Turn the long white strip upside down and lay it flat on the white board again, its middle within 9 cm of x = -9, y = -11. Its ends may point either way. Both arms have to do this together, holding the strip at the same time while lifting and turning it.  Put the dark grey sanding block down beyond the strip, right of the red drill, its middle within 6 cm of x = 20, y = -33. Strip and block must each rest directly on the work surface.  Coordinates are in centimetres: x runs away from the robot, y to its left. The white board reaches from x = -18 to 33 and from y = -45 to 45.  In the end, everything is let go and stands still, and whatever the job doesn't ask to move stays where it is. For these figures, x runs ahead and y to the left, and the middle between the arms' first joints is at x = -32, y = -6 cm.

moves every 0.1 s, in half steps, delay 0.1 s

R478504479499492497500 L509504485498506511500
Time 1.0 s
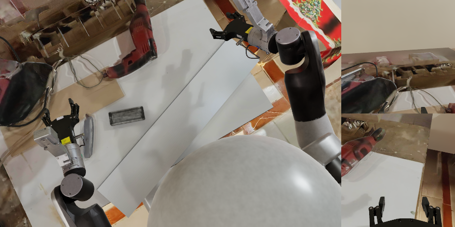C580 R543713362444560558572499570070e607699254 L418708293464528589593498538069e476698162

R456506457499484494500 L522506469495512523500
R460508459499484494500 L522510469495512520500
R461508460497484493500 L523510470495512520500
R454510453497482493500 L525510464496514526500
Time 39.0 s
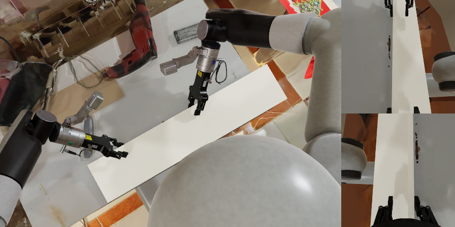C580 R522735294480559422463569562040e590646317 L464734260578560480537431438042e409644213

R498496499 L501504494
L501504494
R494496510 L497504505
R488494519502500501500 L492502514502500501500
R484494526505500503500 L487500520505500503500
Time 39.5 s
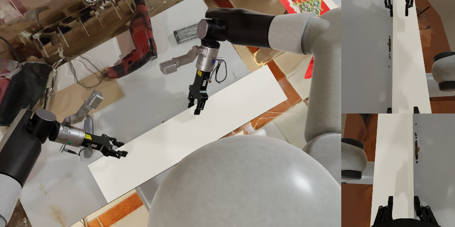C580 R521734296480559422463569562039e590645317 L463734262578560481537431438042e409644213

R482494529507500504500 L486500522505502503500
R484466530514500508517 L487472520513502510515
R486438527522500514517e536442499 L488444519519500514515e482442468
R488418528528502515525e554432493 L487422518525500513523e481432451
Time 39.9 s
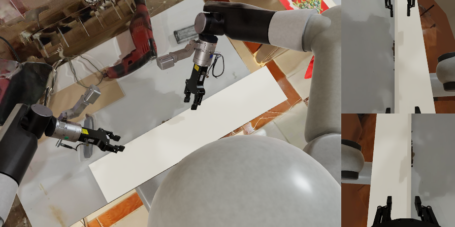C580 R518728300476565427459561568053e592641317 L461727267574566486541440432054e408639211

R492414525528502515516 L487420513526502516516
R494446517515502509510 L492452505515500509509
R498482511505502503500 L499486502
R501500506 L500506496
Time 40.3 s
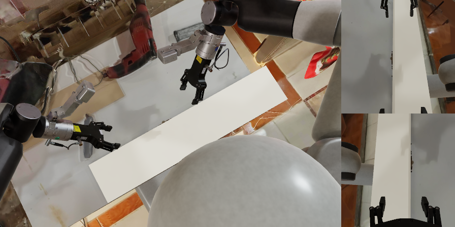C580 R517717303472571435456550574069e599633315 L459716269570571495544451425069e406631204

R501500506 L500506496
R501502506 L500506496
R501502506 L500506496
R501502506 L500506496
R501502506 L500506496
R501502506 L500506496
L502504497
L502502497
hold
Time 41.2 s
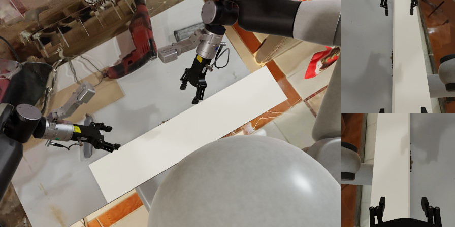C580 R517717303471571436456550575069e599633315 L459717268570571494544451425069e406631204

hold
hold
hold
hold
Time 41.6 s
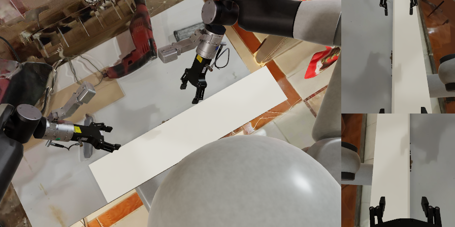C580 R517717303471571436456550575069e599633315 L459717268570571494545451425069e406631204

hold
hold
hold
hold
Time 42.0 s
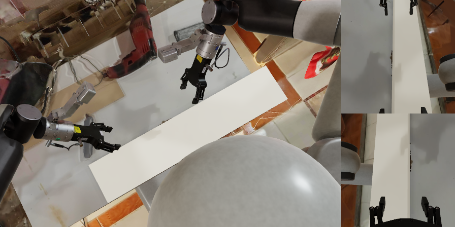C580 R517717303471571436456550575069e599633315 L459717268570572494545451425069e406631204

hold
hold
hold
hold
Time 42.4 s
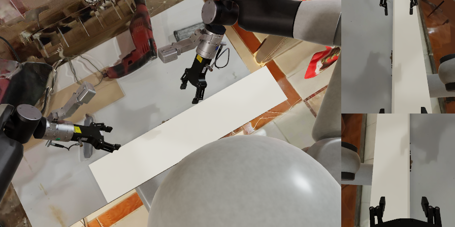C580 R517717303471571436456550575069e599633315 L459717268570572494545451425069e406631204

done
